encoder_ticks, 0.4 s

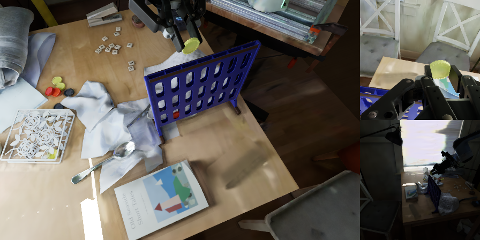R joints -23 15 12 -113 73 121 55, 673 41 309, 42 77 -48, 90 -43 10, 31. Camera 899 184 535, -38 -27 -88, -57 82 0
1786,2215,2179,762,2875,3425,2678,31

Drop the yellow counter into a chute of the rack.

1746,2224,2177,677,3039,3375,2592,0
